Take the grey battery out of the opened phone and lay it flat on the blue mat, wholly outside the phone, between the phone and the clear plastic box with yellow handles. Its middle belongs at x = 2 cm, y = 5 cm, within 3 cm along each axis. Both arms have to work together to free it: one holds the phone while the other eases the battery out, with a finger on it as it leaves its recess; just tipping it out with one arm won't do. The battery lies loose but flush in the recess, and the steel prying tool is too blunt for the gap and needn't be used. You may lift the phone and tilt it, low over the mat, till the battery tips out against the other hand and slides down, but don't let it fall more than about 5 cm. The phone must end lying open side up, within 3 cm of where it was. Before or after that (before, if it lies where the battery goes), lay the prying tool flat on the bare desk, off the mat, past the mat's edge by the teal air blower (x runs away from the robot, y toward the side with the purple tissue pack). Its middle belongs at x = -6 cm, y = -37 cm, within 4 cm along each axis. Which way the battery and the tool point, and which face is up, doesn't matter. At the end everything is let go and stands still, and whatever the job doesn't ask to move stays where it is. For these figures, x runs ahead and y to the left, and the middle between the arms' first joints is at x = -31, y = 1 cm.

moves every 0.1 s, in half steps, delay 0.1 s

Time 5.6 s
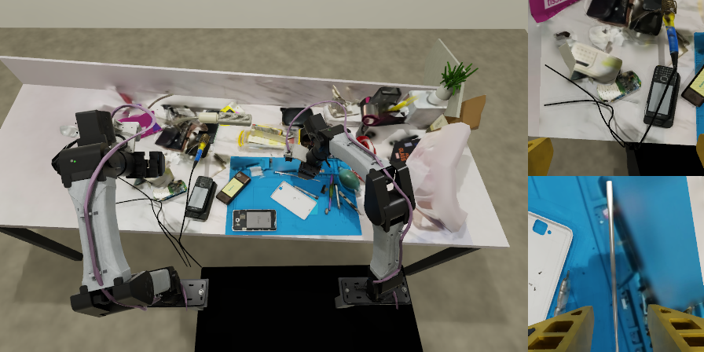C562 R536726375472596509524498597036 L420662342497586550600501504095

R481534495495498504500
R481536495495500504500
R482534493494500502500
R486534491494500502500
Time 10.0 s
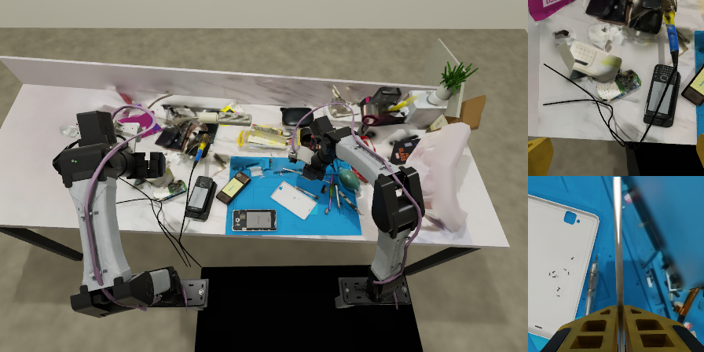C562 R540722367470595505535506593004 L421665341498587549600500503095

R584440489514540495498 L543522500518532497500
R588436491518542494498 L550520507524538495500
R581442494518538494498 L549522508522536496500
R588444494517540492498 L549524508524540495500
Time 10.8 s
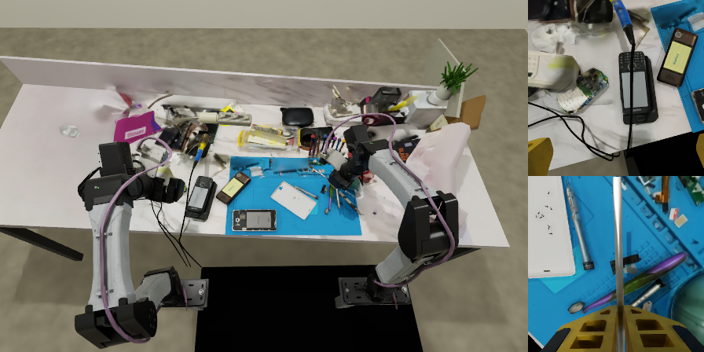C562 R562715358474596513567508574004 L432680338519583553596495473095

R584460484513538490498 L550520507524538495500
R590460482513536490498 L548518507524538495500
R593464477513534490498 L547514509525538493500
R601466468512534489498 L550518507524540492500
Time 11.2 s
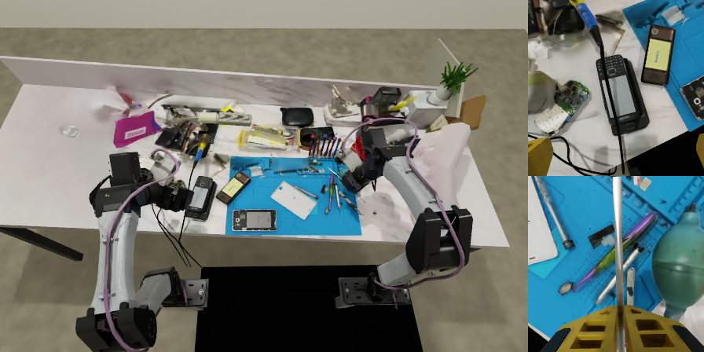C562 R572713355477596518579507561004 L438687338530579553590495457095

R580468477512526489498 L540506507521530494500
R577470476512524489498 L542506506521530494500
R582474473509526488498 L544508505522532493500
R598476463509530488498 L548520501521536491500
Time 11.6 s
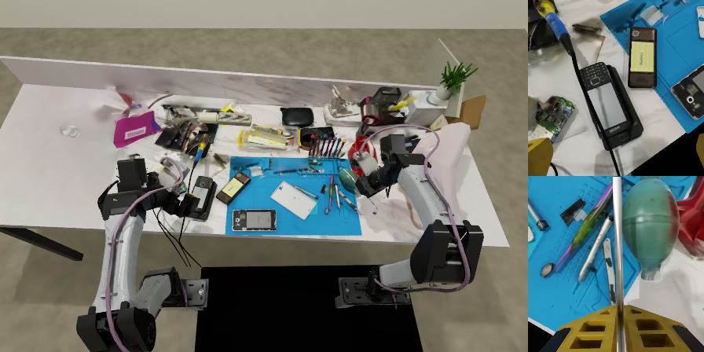C562 R583712350481596522587506549004 L443692337539575553583495445095

R581474474509524488498 L540510503518530494500
R578480471509522488498 L542510503521532494500
R581486468509524488498 L548514504522536493500
R588490464508526487498 L550524500521538491500
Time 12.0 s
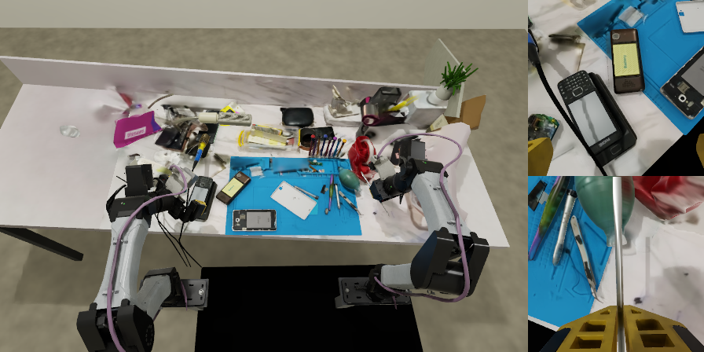C562 R594712346484596524594507535004 L449698337548572550575497434095

R581504471510522487498 L559530498523544490500
R567520479512514486498 L566536500524550489500
R549542488512506486498 L570542500526554488500
R537554499514500485498 L570542500528554487500
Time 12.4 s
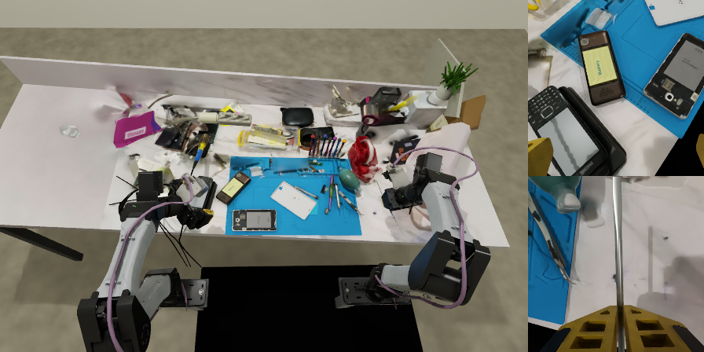C562 R603718339487596523597508521004 L456707335559568543560498420095

R530532513516498485498 L552520503526542488500
R529536521516498485498 L555520503529542488500
R531540524516498485498 L560522502529546488500
R529530521515498486498 L552520499522538489500
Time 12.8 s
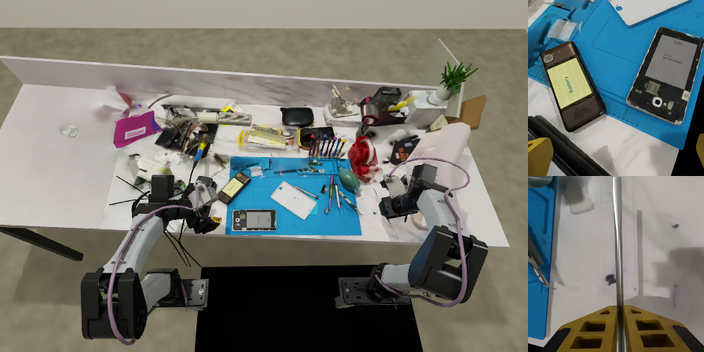C562 R604728338487596523597508521004 L464715334569564534542502409095

R527518519515498486498 L546518498522536489500
R528502524516498485498 L543512500523534487500
R529500521515498486498 L545518496520534487500
R526500515512498486498 L539514495516528488500
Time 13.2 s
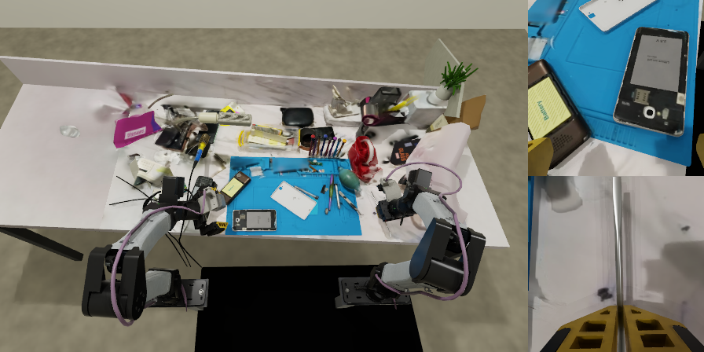C562 R604734338488596524597507522004 L470721334576560526527507404095

R524498512510500487498 L533506497514524489500
R524496512510500487498 L529500498514522489500
R524496512509500488498 L526502495512520489500
R523496510509500488498 L525502493510520490500
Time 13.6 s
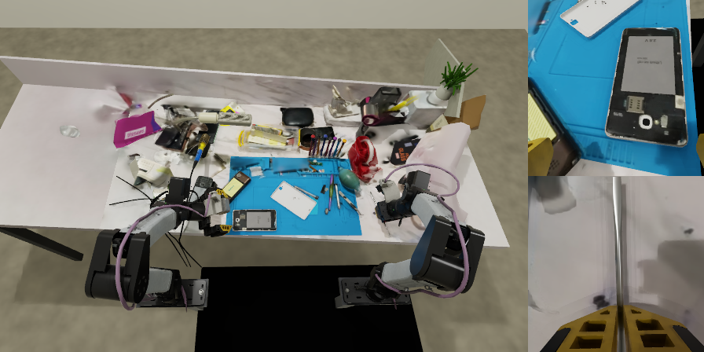C562 R604736339488596525597506522004 L474725334579558521518511402095

R524496509509500488498 L524502492508518491500
R523494507509500488498 L524502492508518491500
R523496507509500488498 L522502493506516491500
R524496505506500488498 L520500493506514491500
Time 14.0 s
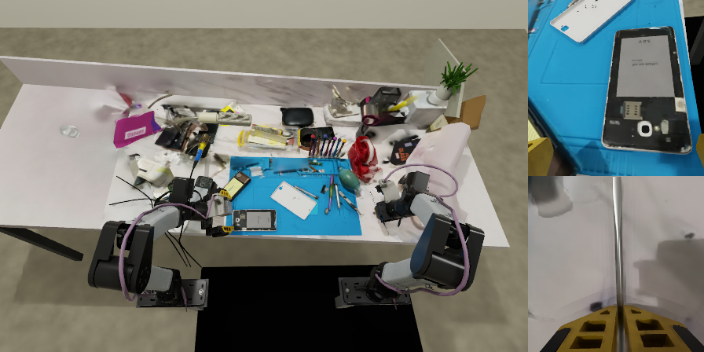C562 R604738340488596527597506522004 L476727334581556517512514402095

R522494503504500489498 L515494494504510492500
R523494500504500489498 L512490493504508492500
R523494500503500488498 L510490493501508492500
R523492500503500488498 L511490492501508492500
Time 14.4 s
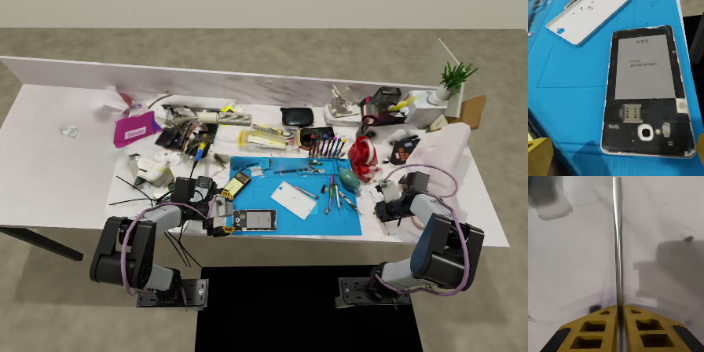C562 R604738340488595528597506522004 L477727334581556516509515402095

R523494500503500488498 L511492492500506493500
R523494500503500488498 L510492493500506493500
R523492500503500488498 L508492491500506493500
R523494500503500488498 L508492491500506493500
R523494500503500488498 L508492491500506493500
R523494500503500488498 L508492491498506494500
R523494500503500488498 L508492491498506494500
